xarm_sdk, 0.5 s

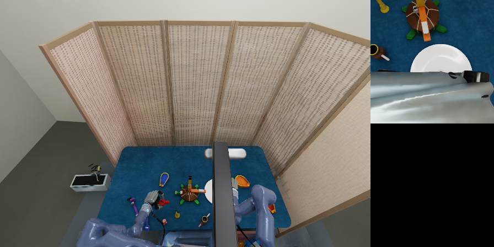R 427 -172 182, 7 50 -86, 99 -17 -2, 31, tips -33 84 130, -32 136 132, -28 83 92, -42 84 79, -72 97 93. L 310 251 147, -10 -69 -72, 99 1 -15, 40, tips 18 75 126, 15 138 128, 15 85 84, 29 85 71, 58 99 87. Camera -56 73 1302, 70 4 -72, 5 -100 0
right.set_servo_cartesian([426.9, -171.7, 182.3, -178.9, -30.5, 79.8])
right.set_gripper_position(286)
right.move_thumb(-33.5, 83.6, 129.9)
right.move_index(-32.0, 135.6, 132.1)
right.move_middle(-27.8, 83.4, 92.0)
right.move_ring(-41.9, 84.1, 78.6)
right.move_little(-71.6, 97.5, 92.6)
left.set_servo_cartesian([310.3, 251.0, 146.9, -168.4, 42.7, 98.6])
left.set_gripper_position(373)
left.move_thumb(18.4, 75.1, 126.4)
left.move_index(15.2, 138.1, 127.7)
left.move_middle(14.9, 84.8, 84.3)
left.move_ring(29.2, 85.0, 71.0)
left.move_little(57.8, 98.8, 87.3)

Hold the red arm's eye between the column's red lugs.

right.set_servo_cartesian([378.0, -159.9, 234.3, -162.6, -31.2, 61.8])
right.set_gripper_position(345)
right.move_thumb(-33.2, 84.3, 129.5)
right.move_index(-32.0, 135.4, 132.1)
left.set_servo_cartesian([306.8, 202.8, 178.8, -155.2, 56.1, 110.4])
left.set_gripper_position(0)
left.move_thumb(18.4, 74.9, 126.4)
left.move_index(15.2, 137.9, 127.6)
